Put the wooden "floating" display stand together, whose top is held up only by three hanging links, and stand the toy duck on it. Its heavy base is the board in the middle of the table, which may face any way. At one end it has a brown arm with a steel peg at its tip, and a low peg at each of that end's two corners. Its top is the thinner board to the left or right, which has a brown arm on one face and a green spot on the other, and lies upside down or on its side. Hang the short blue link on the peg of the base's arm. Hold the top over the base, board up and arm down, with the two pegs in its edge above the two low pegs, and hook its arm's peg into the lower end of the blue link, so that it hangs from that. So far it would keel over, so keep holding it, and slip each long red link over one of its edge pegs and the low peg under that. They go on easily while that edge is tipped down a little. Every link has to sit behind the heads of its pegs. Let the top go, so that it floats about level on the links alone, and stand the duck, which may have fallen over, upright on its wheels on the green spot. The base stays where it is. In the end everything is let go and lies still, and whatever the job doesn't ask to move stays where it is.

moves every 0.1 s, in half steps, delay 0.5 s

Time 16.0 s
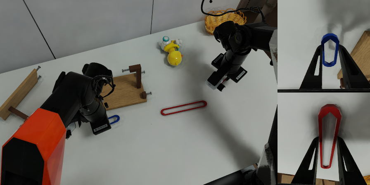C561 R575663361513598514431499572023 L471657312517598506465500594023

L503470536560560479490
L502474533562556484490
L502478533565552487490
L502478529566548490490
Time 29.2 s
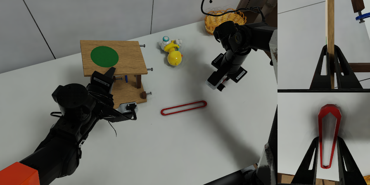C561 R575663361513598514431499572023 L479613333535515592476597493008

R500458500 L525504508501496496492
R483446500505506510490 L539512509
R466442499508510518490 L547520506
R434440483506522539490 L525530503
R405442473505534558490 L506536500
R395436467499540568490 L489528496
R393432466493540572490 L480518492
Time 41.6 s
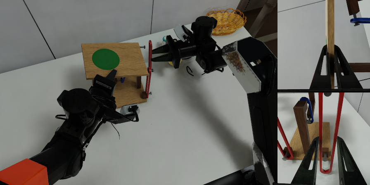C561 R505638362403503475475502597023 L480616333533514593477597494008

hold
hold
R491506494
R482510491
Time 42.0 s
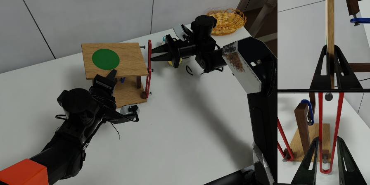C561 R504637362403503474474501597023 L480616333533514593477597494008

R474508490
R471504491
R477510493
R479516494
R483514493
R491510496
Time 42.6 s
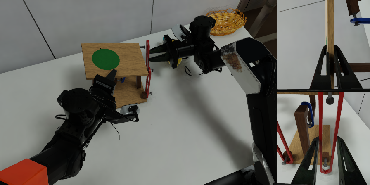C561 R502636361403503474474500597023 L480616333533514593477597494008

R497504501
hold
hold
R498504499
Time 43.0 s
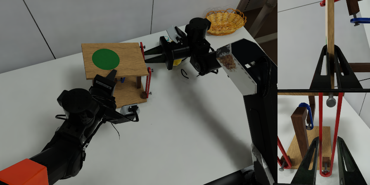C561 R498638359403503474474501597023 L480616333533514593477597494008

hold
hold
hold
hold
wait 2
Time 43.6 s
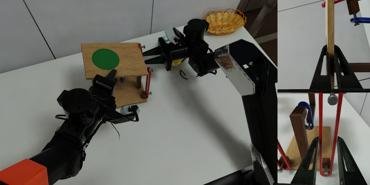C561 R498638359403503474474501597023 L480616333533514593477597494008

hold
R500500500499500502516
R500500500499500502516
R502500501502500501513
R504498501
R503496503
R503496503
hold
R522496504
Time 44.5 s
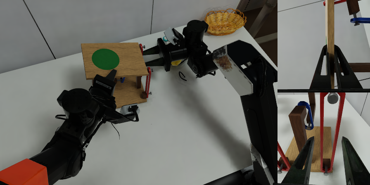C561 R497639359403502474474501597038 L480616333533514593477597494008

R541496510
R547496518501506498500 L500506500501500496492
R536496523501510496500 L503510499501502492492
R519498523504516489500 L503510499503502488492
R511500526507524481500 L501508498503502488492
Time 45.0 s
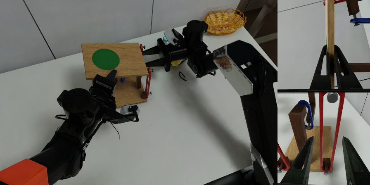C561 R497639359404503474474501597038 L480616333533514593477597494008

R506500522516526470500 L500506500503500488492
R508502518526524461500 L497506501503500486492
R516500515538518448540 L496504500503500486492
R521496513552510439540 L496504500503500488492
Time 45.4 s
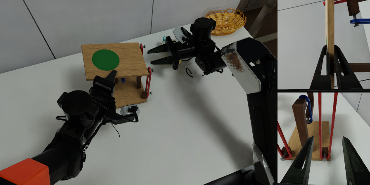C561 R505640363402507480480500598038 L480617333534511594482598495008

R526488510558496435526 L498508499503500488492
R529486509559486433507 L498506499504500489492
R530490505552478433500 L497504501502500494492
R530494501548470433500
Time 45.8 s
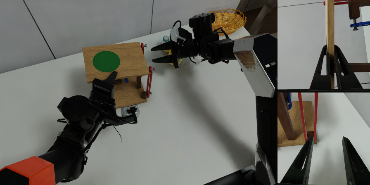C561 R508644368407537502496484599053 L480618333535505594492600497008

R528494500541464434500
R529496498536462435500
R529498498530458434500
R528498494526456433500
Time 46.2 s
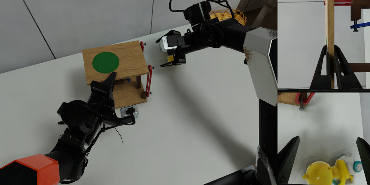C561 R515644371435573520471452583078 L479619333535501594498600499008

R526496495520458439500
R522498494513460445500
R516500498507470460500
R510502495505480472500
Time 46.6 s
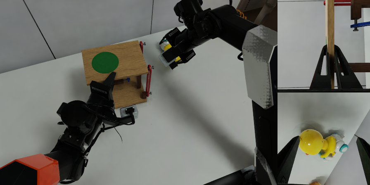C561 R523643371469590530428457554078 L479619333535501594498600499008

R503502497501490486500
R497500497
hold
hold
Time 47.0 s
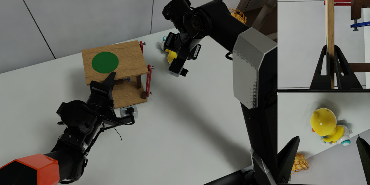C561 R528642371494593536406482529078 L479619333535501594499600499008

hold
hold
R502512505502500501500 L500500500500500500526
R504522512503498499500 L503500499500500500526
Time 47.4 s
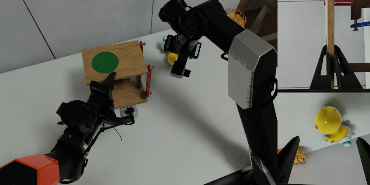C561 R529642370500593537403491523078 L479619333535501594499600499008

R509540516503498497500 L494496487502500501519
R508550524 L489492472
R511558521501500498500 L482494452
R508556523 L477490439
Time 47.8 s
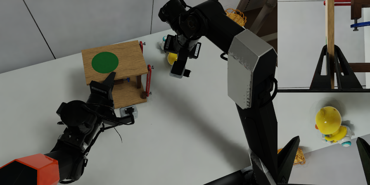C561 R529643371499593538403490522078 L479619333535501594499600499014

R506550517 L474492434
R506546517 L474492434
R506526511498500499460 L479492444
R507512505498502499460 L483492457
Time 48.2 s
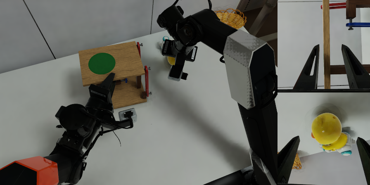C561 R529652375499592540402491520078 L478620329535502593499600498033

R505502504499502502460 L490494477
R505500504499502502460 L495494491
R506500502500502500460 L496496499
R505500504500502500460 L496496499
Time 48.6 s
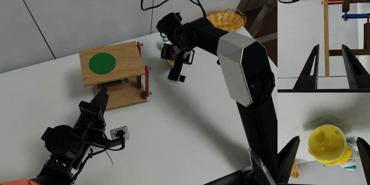C561 R529659377500592540402491520071 L474620318536502593499600498033

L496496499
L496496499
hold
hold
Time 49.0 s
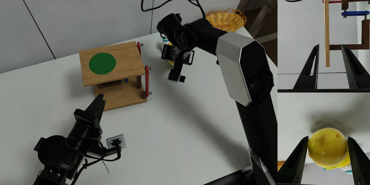C561 R529660377500592539402492520053 L473619314536502593499600499033

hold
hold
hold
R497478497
